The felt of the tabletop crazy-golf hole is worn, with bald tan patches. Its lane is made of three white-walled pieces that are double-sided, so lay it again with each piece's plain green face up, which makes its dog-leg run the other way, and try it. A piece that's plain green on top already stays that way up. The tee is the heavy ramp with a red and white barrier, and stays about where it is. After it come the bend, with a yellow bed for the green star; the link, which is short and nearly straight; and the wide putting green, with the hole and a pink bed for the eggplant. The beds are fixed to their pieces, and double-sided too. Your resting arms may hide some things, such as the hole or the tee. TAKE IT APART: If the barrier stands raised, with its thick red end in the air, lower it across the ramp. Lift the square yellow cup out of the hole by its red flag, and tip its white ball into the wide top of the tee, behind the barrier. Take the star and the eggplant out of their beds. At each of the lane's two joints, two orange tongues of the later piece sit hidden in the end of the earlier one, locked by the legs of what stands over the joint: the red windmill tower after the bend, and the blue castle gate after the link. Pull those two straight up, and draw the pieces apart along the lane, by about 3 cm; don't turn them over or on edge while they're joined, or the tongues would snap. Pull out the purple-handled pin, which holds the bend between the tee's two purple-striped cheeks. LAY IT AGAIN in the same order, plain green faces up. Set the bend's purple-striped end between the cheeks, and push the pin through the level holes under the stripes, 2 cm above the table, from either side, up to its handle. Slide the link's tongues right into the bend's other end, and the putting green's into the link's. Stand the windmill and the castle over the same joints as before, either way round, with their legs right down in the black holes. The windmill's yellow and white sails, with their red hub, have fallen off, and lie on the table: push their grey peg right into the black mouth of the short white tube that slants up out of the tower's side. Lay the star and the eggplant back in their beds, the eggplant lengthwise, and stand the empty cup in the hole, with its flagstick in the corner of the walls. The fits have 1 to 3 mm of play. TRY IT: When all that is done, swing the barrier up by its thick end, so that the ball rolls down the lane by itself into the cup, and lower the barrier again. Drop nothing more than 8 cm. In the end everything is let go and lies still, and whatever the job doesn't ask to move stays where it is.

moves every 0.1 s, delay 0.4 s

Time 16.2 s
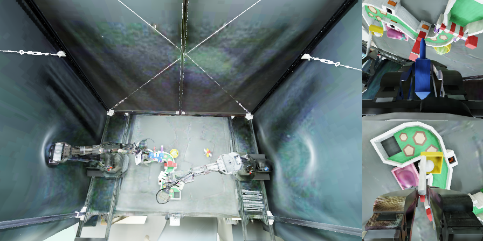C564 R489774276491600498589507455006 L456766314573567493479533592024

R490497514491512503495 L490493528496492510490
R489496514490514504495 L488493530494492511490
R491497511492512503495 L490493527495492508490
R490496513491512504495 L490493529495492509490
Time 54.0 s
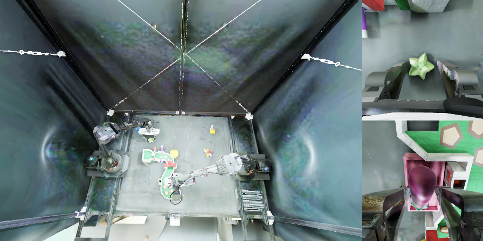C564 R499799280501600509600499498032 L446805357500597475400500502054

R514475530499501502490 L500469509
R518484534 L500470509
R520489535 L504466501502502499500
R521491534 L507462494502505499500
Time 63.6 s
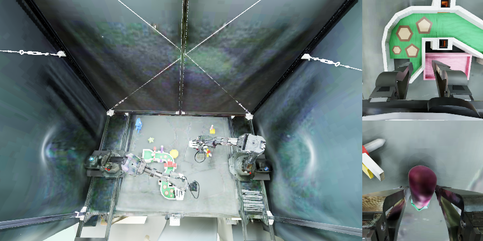C564 R540805343501600509600499498032 L497796269481598500501500600033

L498510502
L498509502
L497508502
L498508502
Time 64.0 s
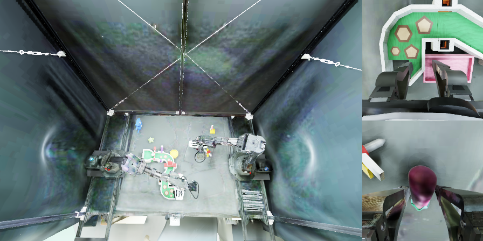C564 R540805343501600509600499498032 L496798269481598500501500600033

L498508502
L498508502
L498508502
L498508502
L498508502
L498508502
L498508502
L498508502
L498508502
L498508502
L498508502
L498508502
L497508502
L498508503
L498508502
L498507502
L498507502
L498507502
L498507502
L498507502
L499506501
L499505501
L499505501
L499505502
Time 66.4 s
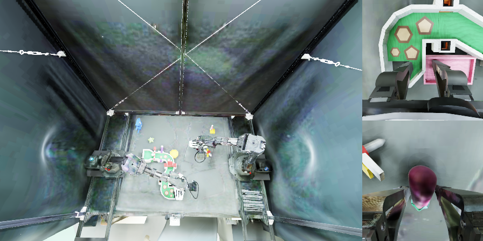C564 R540805343501600509600499498032 L496799268481598500501500600033

L499505502
L498506502
L497508502501499501500
L497508502
L498506502
L499504502
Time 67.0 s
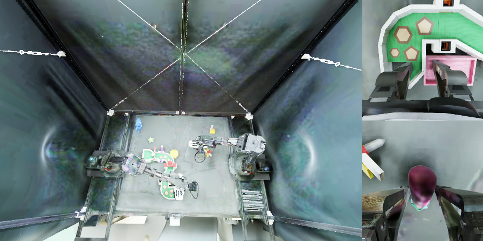C564 R540805343501600509600499498032 L496800268480598500501500600033

L500503501
L500502502
L500502502
L499503502
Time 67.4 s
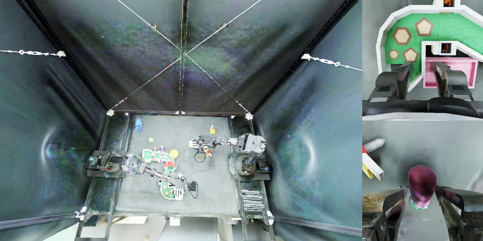C564 R540805343501600509600499498032 L495801269480598500501500600033

L499502501
L499503501
L499503502
L500503501
L500503501
L500502501
L500502501
L500502501
L500502502
L500502501
L500502501
L500502501
hold
L500502501
L500502501
hold
L499502501
L500502502
L500501501
L500502501
L500501501500499500467
L500501502500500500467
L500501501500500500481
L500500500500499501495
L500500501500499501495
L500501501500500500495
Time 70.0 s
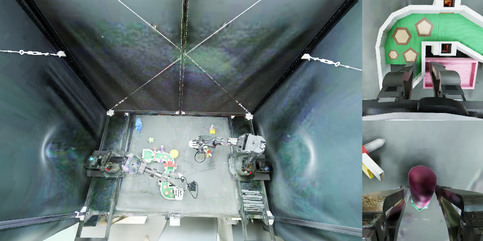C564 R540805343501600509600500498032 L495801269480598500501500600013

L501499493
L501498486
L501498481
L501498475
L501498471
L501498471
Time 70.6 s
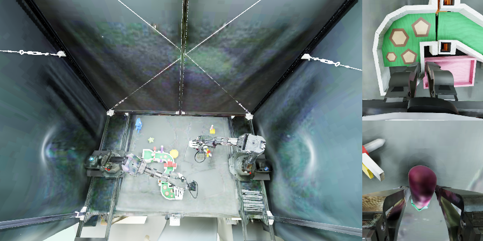C564 R540805343501600509600500498032 L495801269480598501500499600007

L501498480
L501498481
L502498483
L502498482
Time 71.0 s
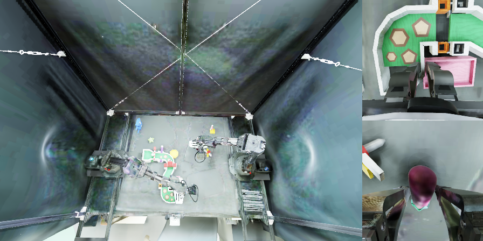C564 R540805343501600509600500498032 L495801262479598501500499600007

L501497486
L500498487
L500498487
L501498487
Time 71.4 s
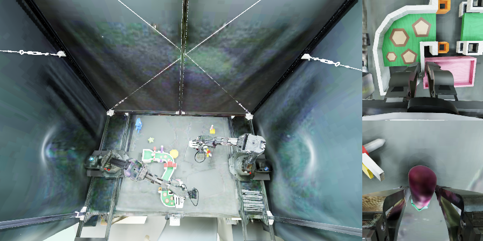C564 R540805343501600509600500498032 L495801257479598501500499600007

L500499486
L500499486
L500499488
L500498490
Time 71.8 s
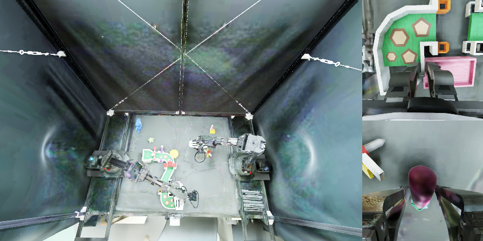C564 R540805343501600509600500498032 L495801254479598501500499600007

L500499493
L500499493
L500498493
L499499494
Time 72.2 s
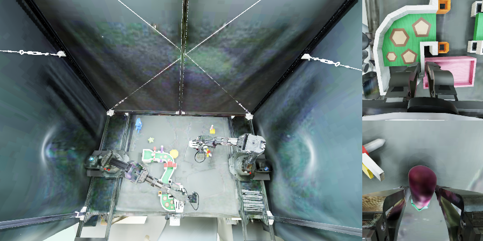C564 R540805343501600509600500498032 L496801252479598501500499600007

L500499495
L500498494
L500498494
L500498494
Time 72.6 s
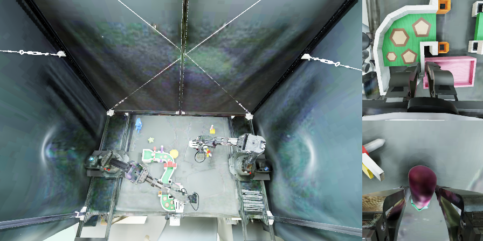C564 R540805343501600509600500498032 L496801252479598501500499600007

L500498494
L499498493
L499499494
L500498495
L500498496
L500498496
L500498496
L500498496
L500498496
L500499496
L501498497
L500499496
L500499497
L500499497
L500499497
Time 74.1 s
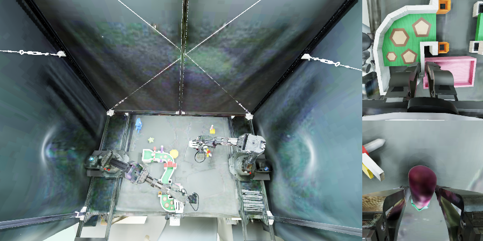C564 R540805343501600509600500498032 L495801251479598501500499600007

L500499496
L501500499500500500527
L501501501500500500527
L500501501500500500519
L500502505
L503493508
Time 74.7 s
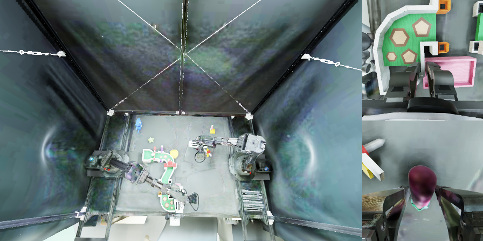C564 R540805343501600509600500498032 L496801251479598501500499600010

L504485508
L505476510504496501500
L504472512507493500500
L501480517512490500500
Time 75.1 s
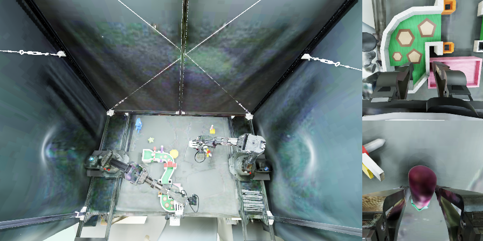C564 R540805343501600509600499498032 L495801249480598500501500600031

L498489519515487501500
L498494521517486500500
L498497522518485499500
L498499523519485498500
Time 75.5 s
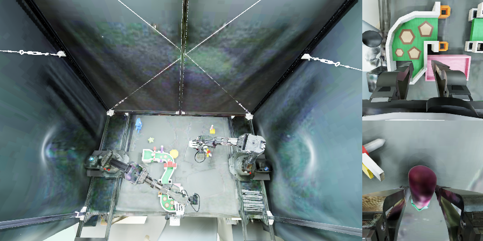C564 R540805343501600509600499498032 L496794250479598504496495600031

L498500523519485498500
L497500523519486497500
L497501524519486497500
L497502525520486496500
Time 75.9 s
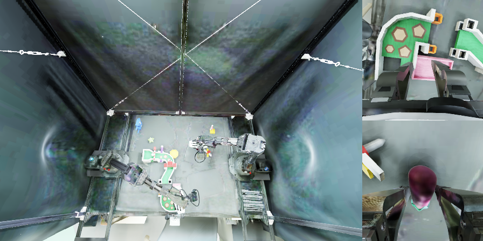C564 R540805343501600509600499498032 L495791255479596518478477595031

L495502525520486496500
L495502525520487495500
L495501524520487495500
L496500525520487494500
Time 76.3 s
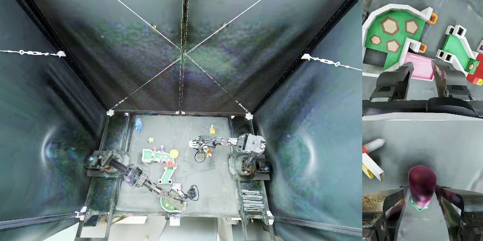C564 R540805343501600509600499498032 L494790259480592534461461584031

L496499525520487493500
L495499525520488492500
L495499526520489491500
L495497526520489490500
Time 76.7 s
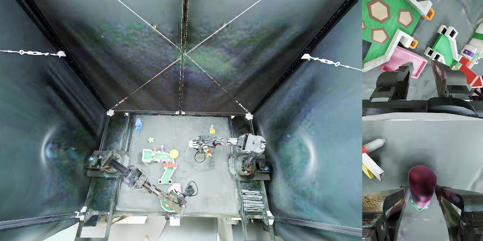C564 R540805343501600509600499498032 L493790265481585549445450567031

L495494524519490489500
L496493524519490488500
L496491524518491487500
L496489523518492486500
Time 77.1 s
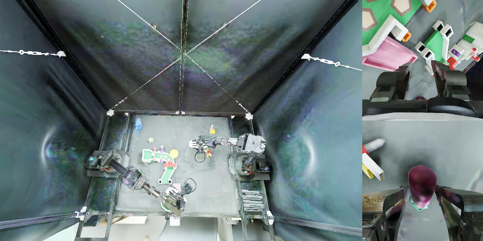C564 R540805343501600509600499498032 L492790270483576563431445547031

L497488524518493485500
L497489524517493485500
L497489523517494484500
L497489523517495484500
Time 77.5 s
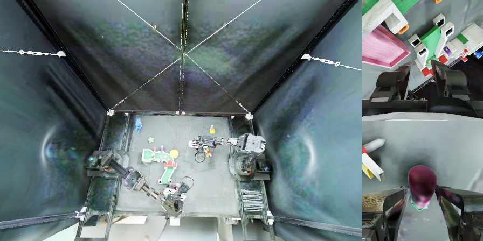C564 R540805343501600509600499498032 L490790275486564575418449528031

L497489523516495484500
L497489523516496483500
L497488523516497483500
L497489523515498482500
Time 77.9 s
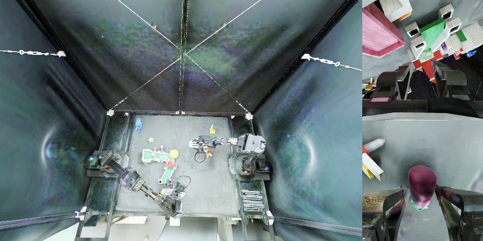C564 R540805343501600509600499498032 L490789280491552585408463513031

L496489523515499482500
L497491523511499487500
L498493521508499493500
L499494520506499497500
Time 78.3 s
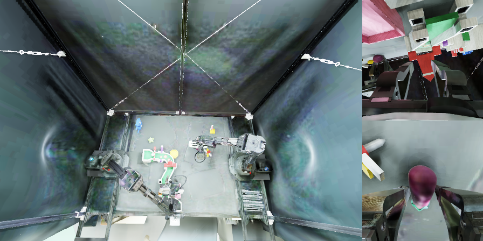C564 R540805343501600509600499498032 L489787285497538592402482504031

L499494520505498498500
L499494519504498497500
L499494521504498497500
L499494522504498498500
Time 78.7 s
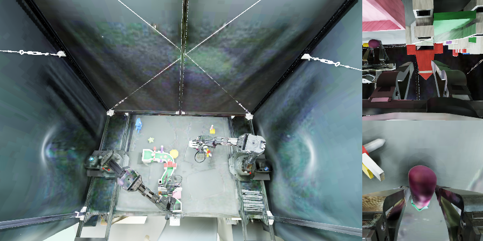C564 R540805343501600509600499498032 L488786289503529596400497504031

L499494519504497499500
L500494515503497499500
L499494514503498500500
L499495513503498501500
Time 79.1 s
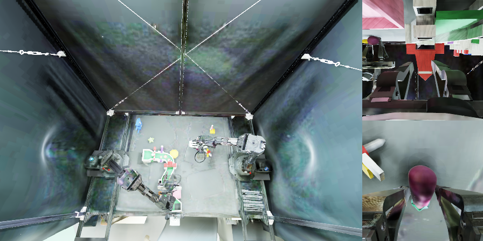C564 R540805343501600509600499498032 L488786292504527596400500504031

L499494513502498500500
L499494512502498500500
L499494513502498501500
L499494513503498501500
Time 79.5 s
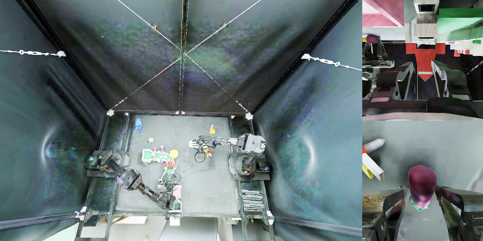C564 R540805343501600509600499498032 L488786293504526596400502504031

L499494512503498500500
L498495513502497500500
L498495512502497501500
L498495513502497501500
L499494513503498501500
L499494513503498501500
L499494513503498501500
L498495512502497501500
L498495512502497501500
L499496510
L498496508
L498496508
L498496508
L499496507
L499496507
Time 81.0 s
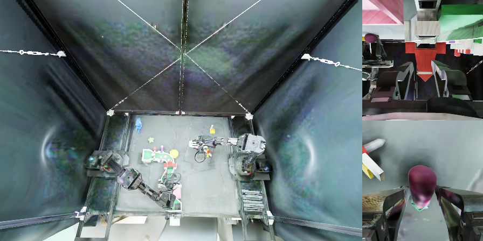C564 R540805343501600509600499498032 L488786294503526597400501503031

L499496507
L499496508
L499496507502499500533
L499496507502499500533
L499496507502499500521
L499496507
L499496508
L499496507
L498497507
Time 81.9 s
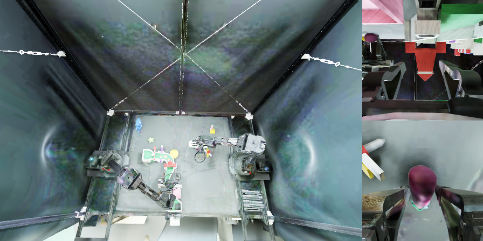C564 R540805343501600509600499498032 L488786294503525597400502503062

L499497506
L499497505
L499497508
L499497511501498500500
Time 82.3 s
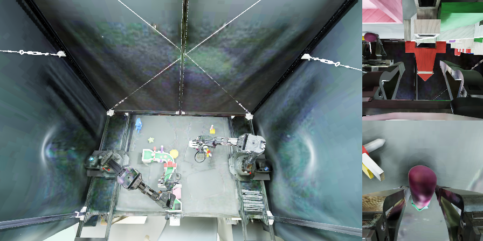C564 R540805343501600509600499498032 L488786294503525597400501503064

L499497513501497500500
L498497514501497500500
L498497513
L499498512
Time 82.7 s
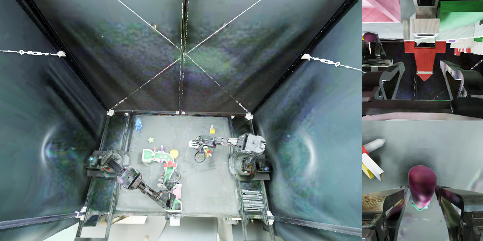C564 R540805343501600509600499498032 L488786295503525597400501503064

L499499512
L499500513
L500500513
L500500513
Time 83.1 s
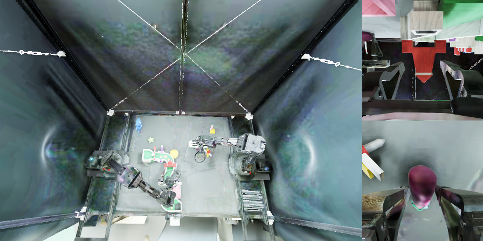C564 R540805343501600509600499498032 L488785298501524597400501501064

L499500513
L500500513
L499500513
L499500513
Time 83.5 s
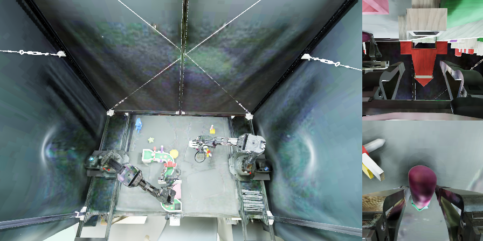C564 R540805343501600509600499498032 L488786301501524597400501501064

L499500513
L499501514
L499500513
L499499509
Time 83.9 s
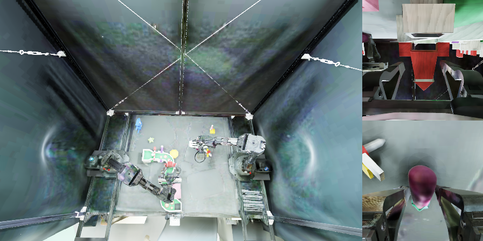C564 R540805343501600509600499498032 L488787303501524597400501501064

L499499507
L499498505
L500498504
L499498505
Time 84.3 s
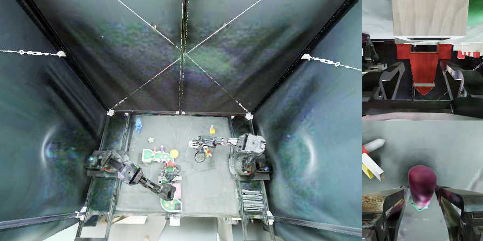C564 R540805343501600509600499498032 L488787306501525597400501501064

L499499504
L499499503
L499499503
L500499503
L500499503
